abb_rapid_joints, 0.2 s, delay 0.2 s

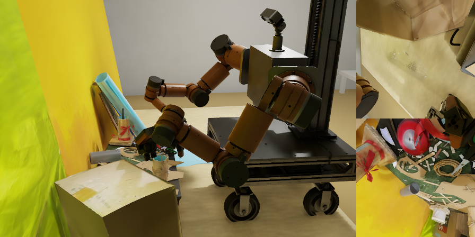R joints 140 -85 93 50 79 -110 30, 412 -243 60, 64 36 -68, 34 -93 -18, 97, tips -94 -63 158, -137 -164 150, -114 -185 147, -38 -90 42, -19 -109 35. L joints -116 -79 -112 97 -50 -93 -139, 447 224 184, -51 31 -80, 76 -27 -59, 151, tips -95 46 167, -181 205 114, -158 229 110, -37 91 42, -19 109 34. Camera 561 1713 911, -10 -93 -34, -99 10 0
T_ROB_R: MoveAbsJ [140.5,-85.2,92.8,49.8,78.7,-110.5,30.4], vmax, fine, tool0;
T_ROB_R: g_MoveTo 97.4;
T_ROB_R: Set_thumb [-94.2,-62.7,157.9];
T_ROB_R: Set_index [-137.3,-164.1,150.1];
T_ROB_R: Set_middle [-113.7,-185.5,147.4];
T_ROB_R: Set_ring [-37.5,-90.4,41.6];
T_ROB_R: Set_little [-18.6,-108.8,35.4];
T_ROB_L: MoveAbsJ [-115.6,-79.1,-112.2,97.4,-50.4,-93.4,-139.4], vmax, fine, tool0;
T_ROB_L: g_MoveTo 150.8;
T_ROB_L: Set_thumb [-94.9,46.4,166.8];
T_ROB_L: Set_index [-181.4,205.2,114.3];
T_ROB_L: Set_middle [-157.7,228.7,109.6];
T_ROB_L: Set_ring [-37.1,90.6,42.1];
T_ROB_L: Set_little [-18.9,109.4,33.7];

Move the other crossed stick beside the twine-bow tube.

T_ROB_R: MoveAbsJ [140.8,-85.3,92.8,48.8,78.5,-110.5,29.7], vmax, fine, tool0;
T_ROB_R: g_MoveTo 96.4;
T_ROB_R: Set_index [-137.2,-164.0,150.1];
T_ROB_R: Set_middle [-114.0,-185.8,147.2];
T_ROB_R: Set_ring [-37.3,-90.2,42.0];
T_ROB_R: Set_little [-18.8,-109.0,35.3];
T_ROB_L: g_MoveTo 150.0;
T_ROB_L: Set_thumb [-94.4,46.6,166.6];
T_ROB_L: Set_index [-181.2,205.0,114.5];
T_ROB_L: Set_middle [-157.9,228.6,108.8];
T_ROB_L: Set_ring [-37.1,90.6,42.0];
T_ROB_L: Set_little [-18.9,109.5,34.1];
